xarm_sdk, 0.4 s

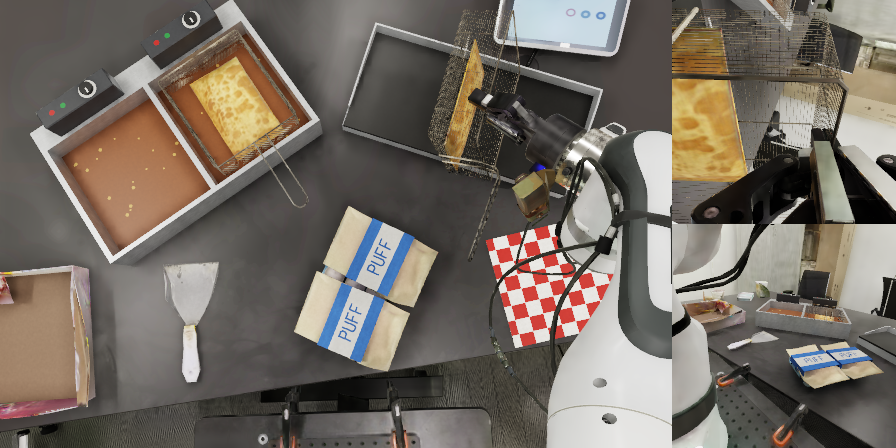R 746 -186 326, 64 67 -36, 12 38 92, 5. Camera 451 -1 1072, 13 5 -99, 1 -100 -5
arm.set_servo_cartesian([745.8, -186.0, 326.3, 111.5, 9.4, 140.0])
arm.set_gripper_position(44)

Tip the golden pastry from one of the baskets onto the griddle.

arm.set_servo_cartesian([738.4, -219.9, 297.2, 99.2, 4.4, 138.4])
arm.set_gripper_position(4)
